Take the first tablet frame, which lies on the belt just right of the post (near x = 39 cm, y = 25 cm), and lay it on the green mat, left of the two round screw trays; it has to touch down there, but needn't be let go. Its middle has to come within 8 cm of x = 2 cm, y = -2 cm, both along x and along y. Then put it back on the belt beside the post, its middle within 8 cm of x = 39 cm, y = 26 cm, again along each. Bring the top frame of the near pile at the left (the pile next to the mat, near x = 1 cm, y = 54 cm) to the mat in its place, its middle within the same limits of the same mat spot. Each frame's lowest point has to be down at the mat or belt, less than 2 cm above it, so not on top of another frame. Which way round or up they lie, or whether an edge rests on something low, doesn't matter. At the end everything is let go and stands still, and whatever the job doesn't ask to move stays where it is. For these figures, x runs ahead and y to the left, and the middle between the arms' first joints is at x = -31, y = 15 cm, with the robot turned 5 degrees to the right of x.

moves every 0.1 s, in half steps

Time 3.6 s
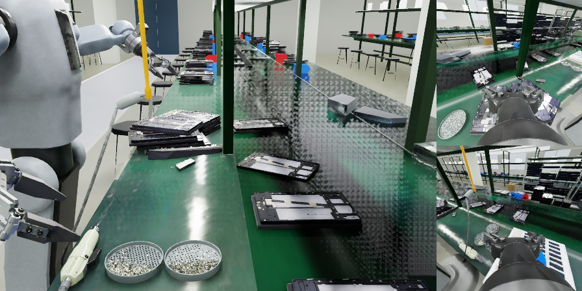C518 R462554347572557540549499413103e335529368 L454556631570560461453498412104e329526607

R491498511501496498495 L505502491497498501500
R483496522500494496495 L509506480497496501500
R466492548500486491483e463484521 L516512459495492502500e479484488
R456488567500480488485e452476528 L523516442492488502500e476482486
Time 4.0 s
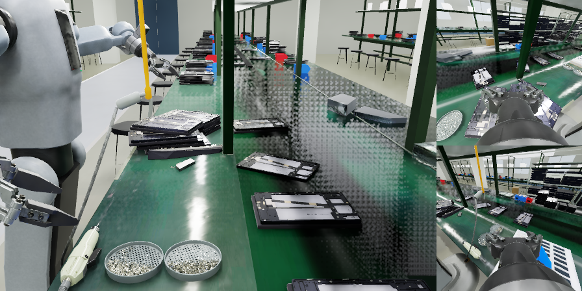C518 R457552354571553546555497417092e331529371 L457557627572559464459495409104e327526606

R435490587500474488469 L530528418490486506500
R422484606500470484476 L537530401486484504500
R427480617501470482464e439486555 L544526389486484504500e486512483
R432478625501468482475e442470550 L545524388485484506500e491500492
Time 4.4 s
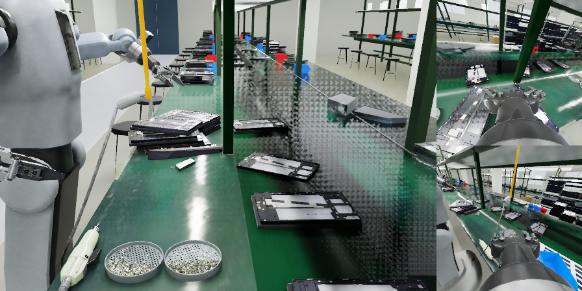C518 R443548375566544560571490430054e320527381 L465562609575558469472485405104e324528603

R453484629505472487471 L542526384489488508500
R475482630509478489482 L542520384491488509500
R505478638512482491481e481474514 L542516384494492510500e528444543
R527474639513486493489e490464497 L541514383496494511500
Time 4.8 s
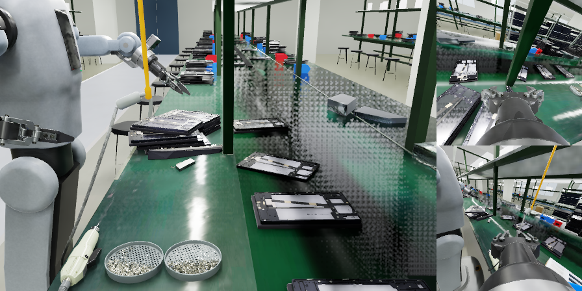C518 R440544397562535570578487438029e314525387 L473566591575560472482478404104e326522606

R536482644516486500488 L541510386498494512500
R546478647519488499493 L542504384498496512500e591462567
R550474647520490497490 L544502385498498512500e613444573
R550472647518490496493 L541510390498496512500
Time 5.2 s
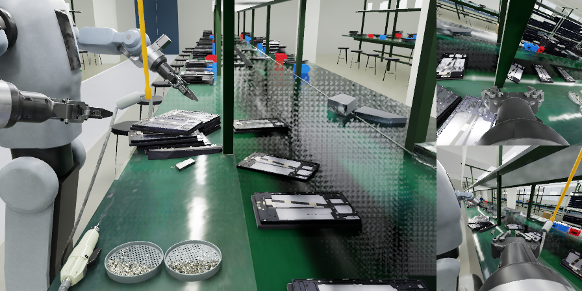C518 R451540428557524579582495442014e319525381 L484567567571566475491474404104e348514621

R549474645517490498492e561514440 L542508393498494512500
R550476643519490499500 L542506393498494512500
R557492631514494503500 L545506408501494510500
R564506619511500509500 L548510423501492510500
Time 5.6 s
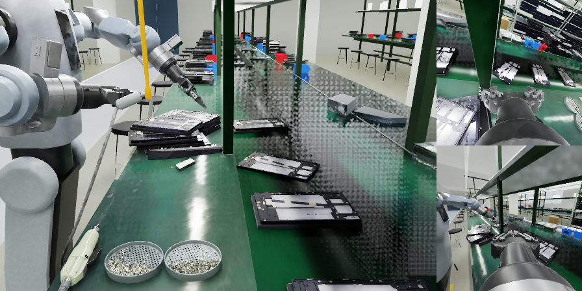C518 R462537452555516582583501444006e333527369 L492568548567571478498472404104e378503628

R574526601507510516495 L555510444504490509500
R582544587503516520495 L557510459505490507500
R593562571497522526500 L562510475506488506500
R600576559492526530500 L564512488506486506500
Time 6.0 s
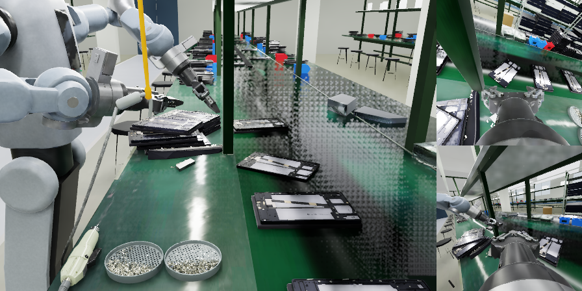C518 R482545470563522574573517433000e375512353 L505571538563576486508475404104e409491622

R605588545489528533500 L567510492507484504500
R622608548487536539500e836290608 L567510494507484504500
R625620563487538543500e792398638 L567514494507486504500
R609606575494534540500e717482633 L573516497507486504500
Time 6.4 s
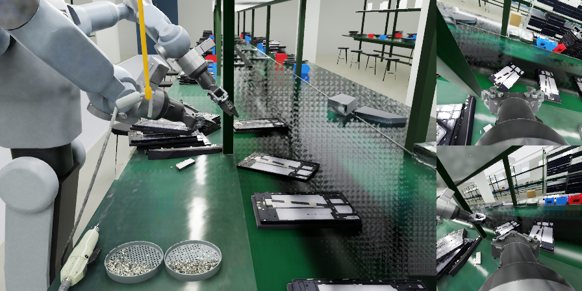C518 R505564479570545555548528417000e429478367 L517573536562578496519480404104e426487613

R590576564500534532500 L576522499507486504500
R582564555502538529500 L580524504505486503500
R563554563508538527500 L584532510503488504500e555526460
R553548564512540527500 L588536515503490504500e549532461
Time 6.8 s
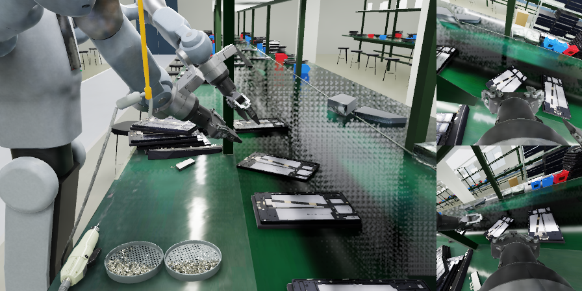C518 R519578491571559537516538409000e453484388 L533579536560580503526484405104e439488603

R546546565514544528500 L591542517503490504500
R543542566514544528500 L592542515503490502500
R543544566513542526500e546592578 L593544518503490502500
R548546561513542526500e536604575 L592548520503492504500
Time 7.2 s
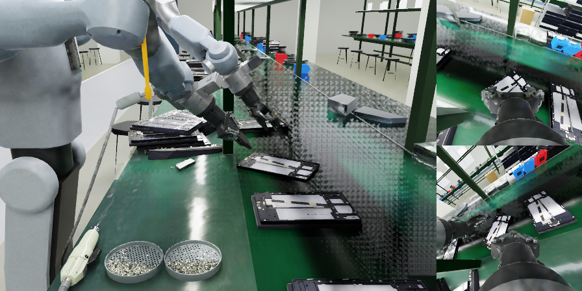C518 R526587504567571522480546413000e464497405 L551588537557582507531486406104e449494593

R551558556512536523500 L589554525501492503500e538552453
R559560549509530517500 L586558530502492501500e534560452
R556558531505522512500e506582558 L571558528502494501500
R552552522502514508500e499580543 L561550525
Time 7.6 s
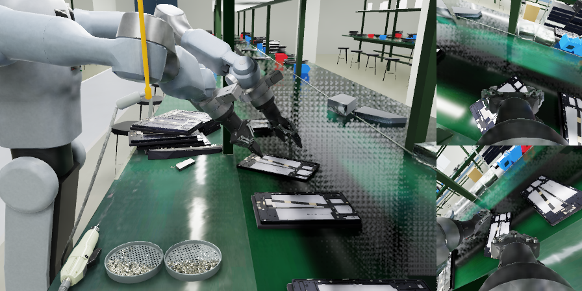C518 R536598514562577515460547421000e467512419 L566599540556582509534487407104e456503584

R538544510502508505500 L544536524
R528532507 L529530521
R517514503 L514516512
R506506501 L504506505
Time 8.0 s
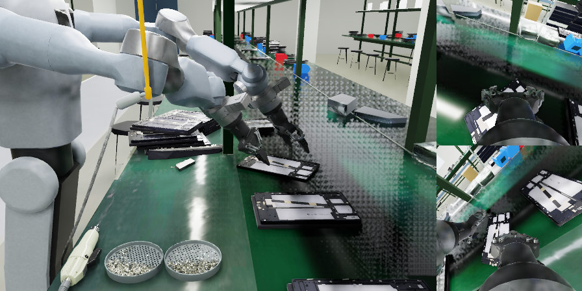C518 R541603515561578513458547422000e467518423 L571604543556582510535487407104e458507580

hold
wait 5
R503514504501502498500 L503512504
R507530508503504499500 L505522507502502501500
R506548506 L504534509
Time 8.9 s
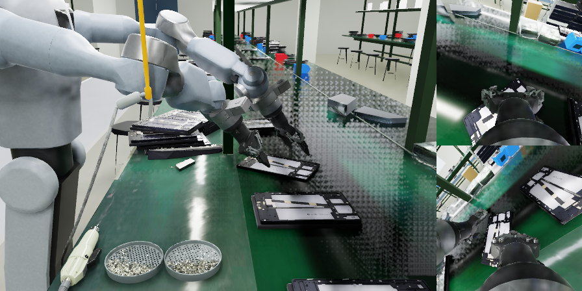C518 R542607517562577514457548423000e467521425 L572607544556582510534488407104e458508579

R506552501 L505540507
R504542497 L503536506
R499530497 L502528505
R502520497 L503516504
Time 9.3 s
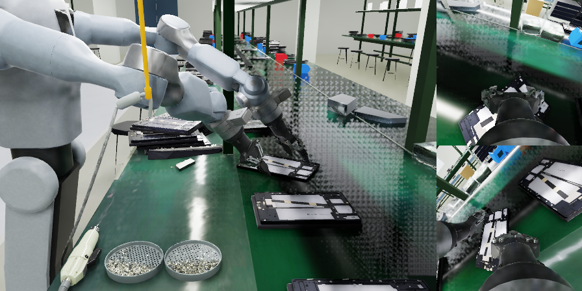C518 R542614517562578514457548424000e466525427 L572613545556582510534488407104e459512577

R499520497 L502514501
R499516497 L501512503
R497516496 L499510502e504494493
R494516494 Le503490495
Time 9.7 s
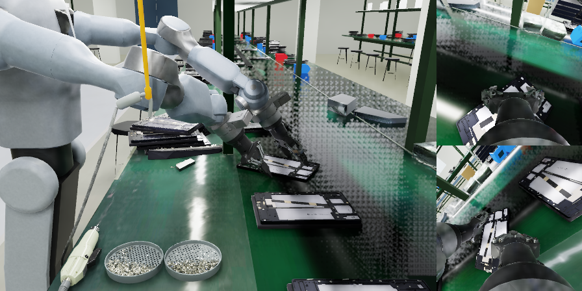C518 R543615517563577514457549424000e466526428 L572616545556582510534488407104e459512577

R492516493 L503498499
R492516493 L503496499
R492514493 L503496499
R491516492
R491516492
R491514492
R491514492
R491516492
R491516492
R491514492
R491514492
R491516492
R491512492 L500502500
R491510492 L500504500
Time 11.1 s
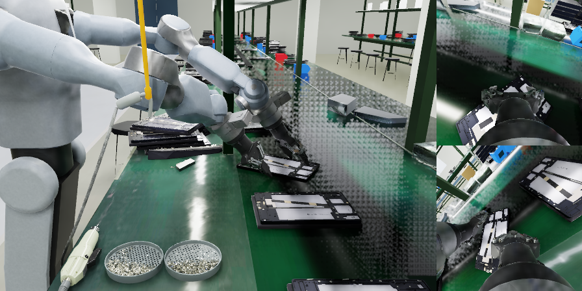C518 R544615517563576514458549424000e466526428 L572615545556582511534488407104e459512576

R491508492 L500506500
R491504492 L498508499
R492504493 L498506499
R494506494 L497504501
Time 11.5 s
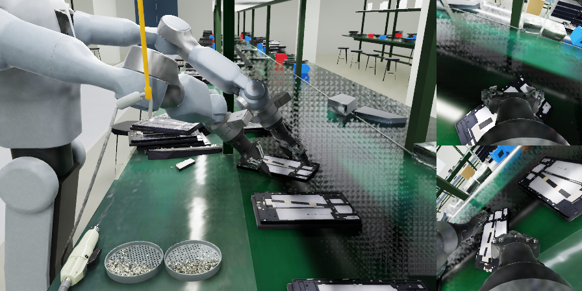C518 R543615517562577514457549424000e466526427 L572616545556582511535488407104e459512576

R496506495 L497504501
R496506495 L497504501
R496506495
R496506495
R496504495
R496504495
R496504495
R497504496
R497504496
R499504497
R499504497
R497504496
R497504496
R499504497
R499504497
R499504497
R499504497
R499504497 L500504500
R499504497 L500506500
R499504497 L500506500
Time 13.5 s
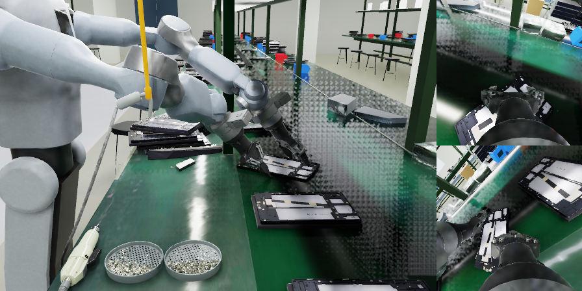C518 R543615517562577514457548424000e466526427 L573616545557582510534488407105e459512576

R499504497 L498508499
R499504497 L497508501
R499504497 L497508501
R499504497 L496508500
R499504497 L496508500
R499504497 L496508500
R499504497 L496508500
R499504497 L496508500
R499504497 L496508500
R499504497 L496508500
R499504497 L496508500
R499504497 L496508500
R499504497 L496508500
R499504497 L497508498
R499502497 L497504498
R499500497 L496502500
R501498503 L494500494
R503496506 L491498488
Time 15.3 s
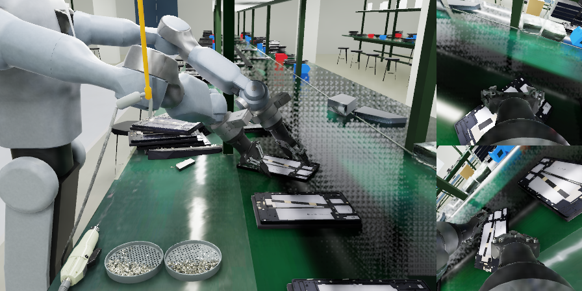C518 R543615517562578513456548424000e466526428 L572616545557582511535488407105e459512576

R509496512 L490498481
R514496517 L489498475
R517496507498492499500 L489498475497498505500
R521496496497486498500 L490498474495496509500
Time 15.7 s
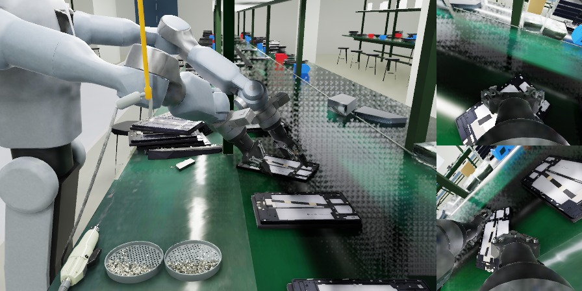C518 R544615519560578515459547421000e466525429 L570616543555583512537489408105e460512575

R526496478495480497500 L493498471495494509500
R532496468495478497500 L494498469493492508500
R534498460493478496500 L491500463492494509500
R531498465493476496500 L489500462492494509500
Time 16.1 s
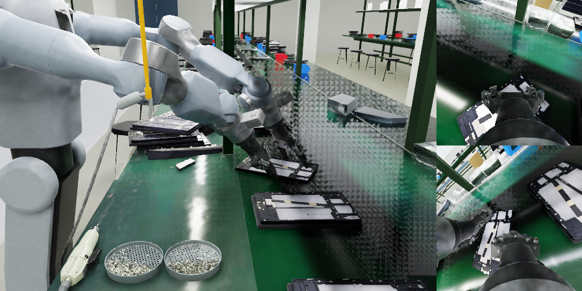C518 R548615514558579522474543414000e466522423 L569616541549586514543490410105e461512572

R531496465493476496500 L489500459492496509500
R533498461493476496500 L488500456492498509500e501520489
R500500500500500500500 L500500500500500500500
R500500500500500500500 L500500500500500500500
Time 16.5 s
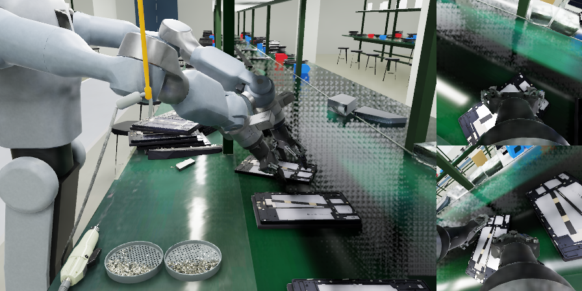C518 R551615509557579523479541411000e466520419 L567616539546588513545490411105e461515571

R483500530502488501500
R502500501500494500500
hold
hold
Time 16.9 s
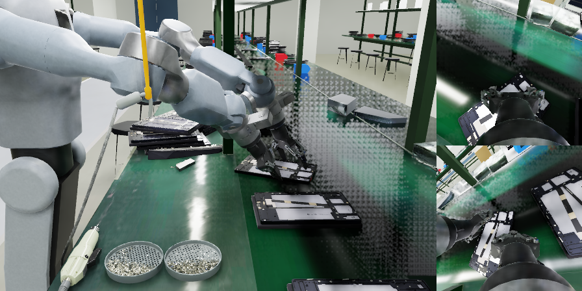C518 R550615511555579526483541411000e466520420 L567616540545588514546490412105e461515571

R497496496498502499500 L502496501
R492492493 L503492504499502502500
R476488498497516498500 L503488504493510508500
R465484505495530497500 L502484501491516511500
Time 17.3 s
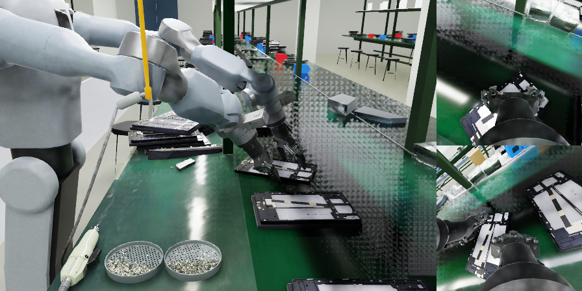C518 R547614507558580517474538411000e466520420 L566617539542591509541490409105e461514572

R460484526497526496500 L504482500491514509500
R468486528499520497500 L508482498492510507500
R488490514499510497500 L511484501496504503500
R498490515 L514484503
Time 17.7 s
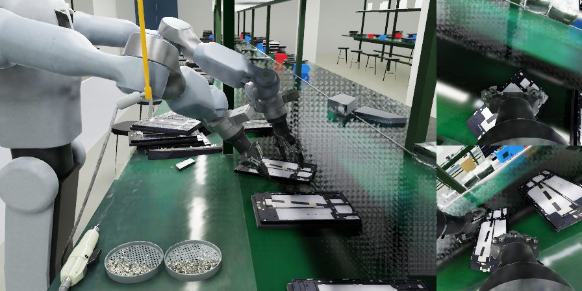C518 R541614510560580508463536414000e467520426 L566616540537593503536489407104e461513573

R507490508 L511486497e499504502
R508490507 L511486497e498504503
R508490507 L508488498
R508490507 L508488502
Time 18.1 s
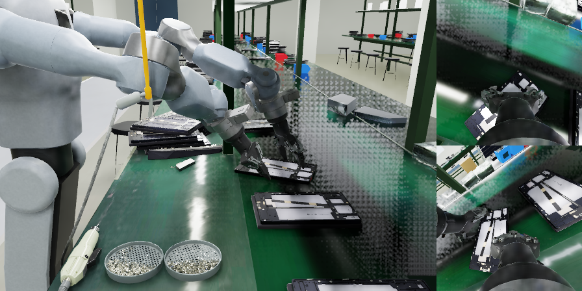C518 R542614510560580508464536414000e467520426 L566615539537593503536488407104e460514572

R506492506 L508490502
R504492505 L504494500
R503494504 L503496499
R501496503
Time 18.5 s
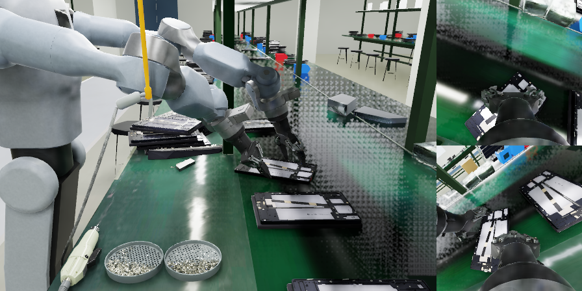C518 R542613511560579509464537414000e467520426 L567615539538592503536488407104e460514572

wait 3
R502502501 L500502500
R502506501 L502506501
R502512501502500501500 L502512501
R501518503 L500518500
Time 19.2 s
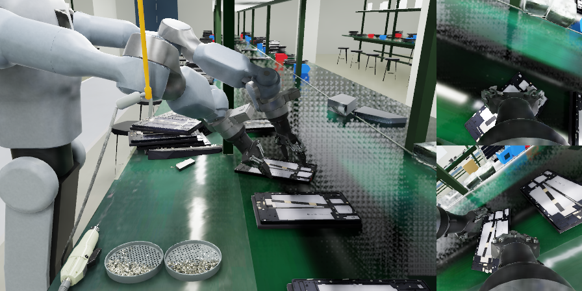C518 R543613512561579510464538415000e467521426 L567616540538592503536488408104e461514572

R498520499 L498516499
R497516501 L500512500
R498510499 L499510502
R498508499 L497510501
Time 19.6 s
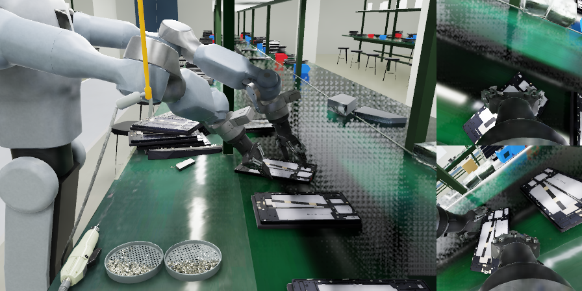C518 R543615512561579510464538415000e467522427 L568616540539592503536488408105e461515571

R497508498 L496508500
R497508498 L496508500
R497506498 L494510499
R497506498 L494510499
R497506498 L496508500
R497506498 L496508500
R497506498 L496508500
R497506498 L496508500
R497506498 L496508500
R497506498 L494508499
R497506498 L494508499
R497502498 L494504499
R497500498 L492502498
R497498501 L490498494
R499496506 L490496490
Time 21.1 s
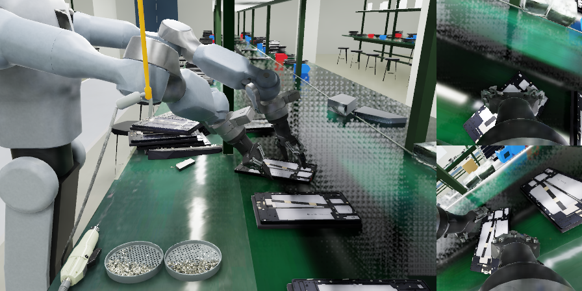C518 R543615512561579510464538415000e467522427 L567616539538592503536488407105e461515572

R500496512 L490496485
R505496516 L492496482
R507496516 L495496481
R508496514 L496496479
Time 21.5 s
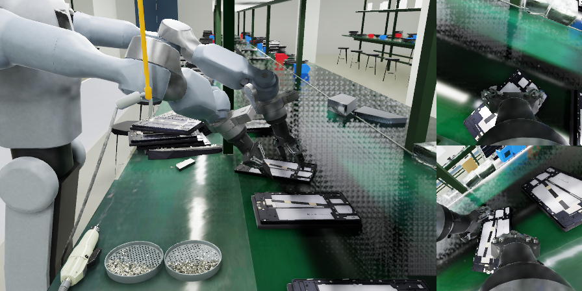C518 R544615514560579509464537415000e467522429 L566616539538592505537490408105e460514572

R506484510 L494486474
R502474508 L494474469
R499456502 L494458462494504499500
R500438500 L496446461495502497500
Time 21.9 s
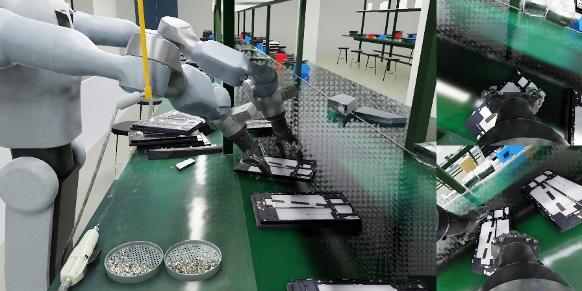C518 R543612512559580507463536414000e467520428 L564612537538592505537490408105e460512574

R501440503 L495452463
R500452504 L496462466
R500468512 L497480473
R504476514 L499488477e499506502
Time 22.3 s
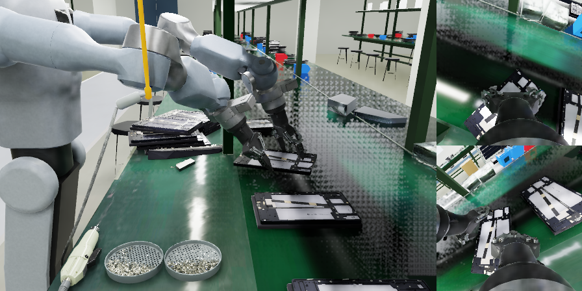C518 R543606511559580508463536414000e468516425 L564606535539592505537489408105e460510575

R503482515 L498492478e500508500
R504482514 L497496477
R506482515 L497496477
R506482515 L498496478
R506484515 L498496478
R506484515 L498496478
R506484515 L498496478
R506484515 L498496478
R506484515 L498496478
R506484515 L498496478
R504484514 L498496478
R504484514 L498496478
R506484515 L498496478
R500478509 L491490475
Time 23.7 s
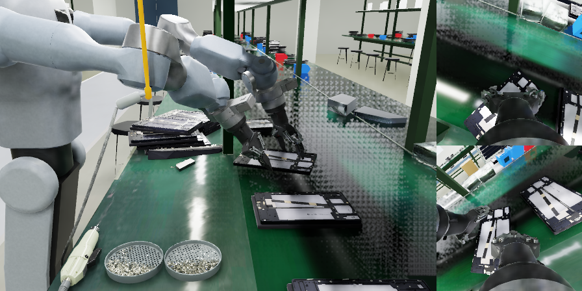C518 R542606510559580508463536414000e468516424 L564606535539592505537489408105e460510576

R492472502 L485482469
R478460490 L471472454
R467454481 L460464445496500500500
R448452466504494497500 L442460428
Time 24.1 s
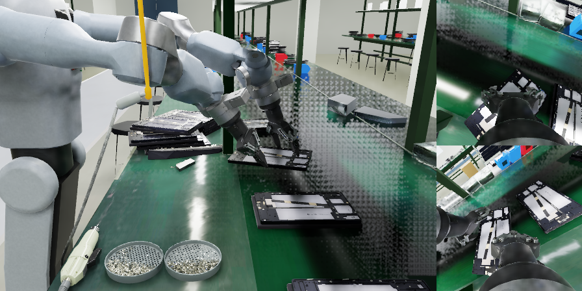C518 R537601505559580508462536415000e467512417 L558601530539592506539489409105e459509578

R434450458504492497500e481478416 L429458419496500500500e490506517
R424458448503492499500e473480409 L417464407e493514512
R417464447503492499500 L410472406496500500500
R415474443504492497500 L407482404
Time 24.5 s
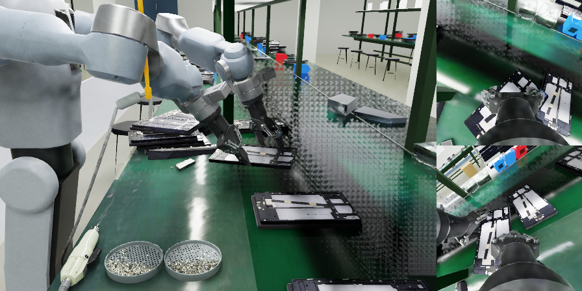C518 R522595491559580510465536414000e461509399 L542596517539592507542489410105e457509580

R411482441504490497500 L406490401496502503500
R412494439504490497500 L408498402497500501500
R414500440502492497500 L410504403
R415508443502492497500 L409516405497502501500
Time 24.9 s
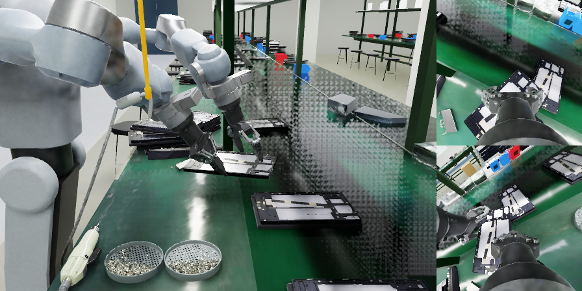C518 R507596477559580511467536413000e452507384 L527596503538592507544489411105e459510577

R415514443504490497500 L408522407497500501500
R417518444505492498500 L407526409e521502446
R415520443503492499500 L407528409497500501500e521498438
R419524448504492497500 L415530414
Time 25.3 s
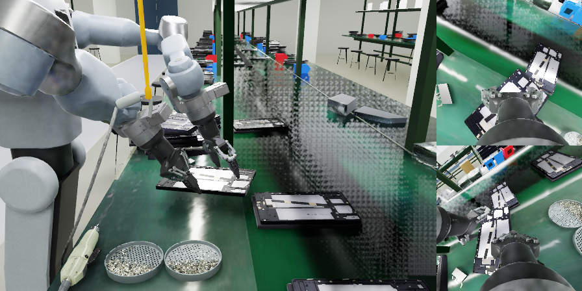C518 R489602459559580513470536411000e436506368 L508603486538592509547489412105e463512566

R423530450505492498500 L418534417497500501500
R435532461504492500500 L429538430
R446532470503492499500e456490473 L442536440496500500500
R464528487504494497500e479492488 L462532458
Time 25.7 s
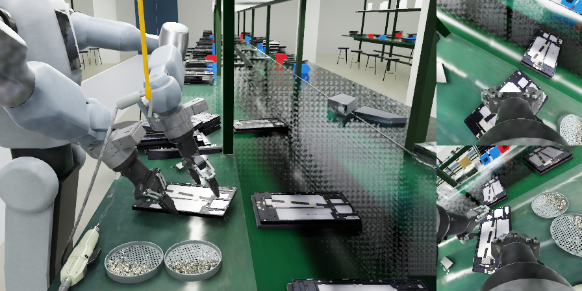C518 R477611449557581515473536411000e424506360 L495611476537592509548489413105e465517556

R477524492504496497500 L473530466e502512467
R494512503505496496500 L489522478e503504479
R501508507 L498512483
R505502512e516494509 L502504488
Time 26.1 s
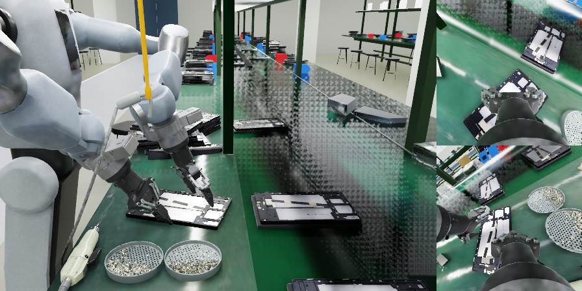C518 R474615447558580516473537411000e423507359 L493615474537592509548489413105e465519553

R503498511e517492510 L501502487
R503498511 L501500487
R503498511 L501500487
R503496511 L500500488
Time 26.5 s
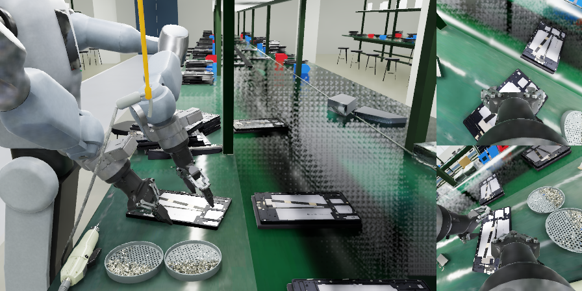C518 R474615447558580516473537411000e424505360 L493616474537592509548489413106e465519553

R502496513 L500500488
R503498511 L500498488
R503498511 L500498488
R503496511 L500500488
R503496511 L500500488
R503498511 L500498488
R503498511 L500498488
R502496513 L500500488
R503496511 L500500488
R503498511 L500498488
R504492514 L501494487
R504488514 L501490487
R513474521 L507476492
R520460530 L514464499
R540446548502496497500 L533450511498498499500
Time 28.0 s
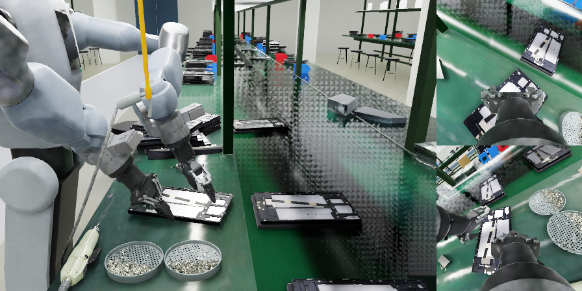C518 R476612448557581515472536411000e426504361 L494612475537593509548489413106e465516555

R550440558502494497500 L543446522
R573436575503492495500 L563444535497498496500
R586436583506492494500 L574444544495498497500
R598440592505492491500 L581450552495496497500
